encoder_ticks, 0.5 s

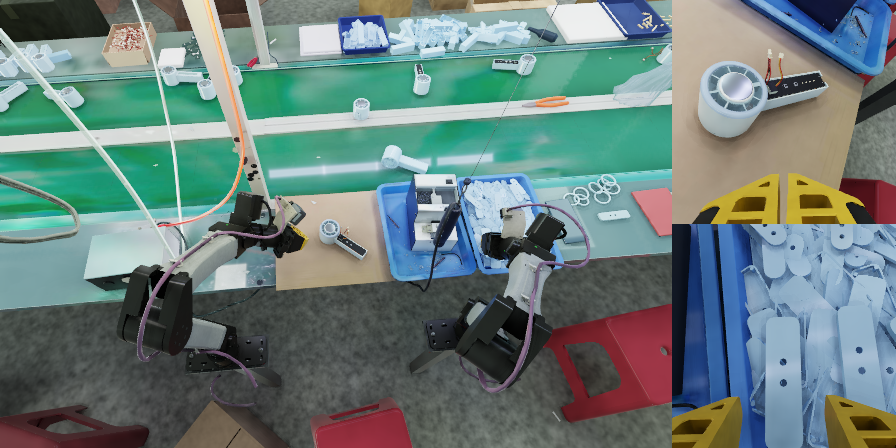R joints -42 56 28 -29 -21 -28, 219 -427 93, 62 -8 -78, -13 -99 -1, 37. L joints -20 81 42 -16 45 20, 256 94 119, 13 -80 -58, -84 -40 36, 0. Camera -171 28 962, 48 -3 -88, -8 -100 -2
1573,2680,2369,1714,1808,1733,37,1822,2971,2525,1861,2561,2278,0

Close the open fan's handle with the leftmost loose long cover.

1609,2760,2364,1773,1846,1758,38,1822,2971,2525,1861,2561,2278,0
